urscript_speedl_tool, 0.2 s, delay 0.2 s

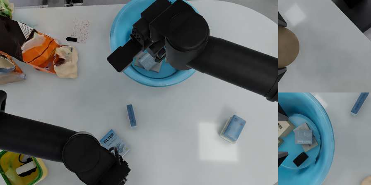R 33 668 345, 1 98 19, -67 -13 73, 58. L -89 806 6, -10 99 10, -75 -13 64, 71. Camera 848, 0 95 30, 100 0 0

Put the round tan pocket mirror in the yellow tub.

speedl(in_tool([0.173, -0.098, 0.035, 0.16, 0.07, 0.45]), a=5) # right
rq_move(101) # right
speedl(in_tool([0.162, 0.206, -0.119, 0.16, -0.21, 0.21]), a=5) # left
rq_move(101) # left
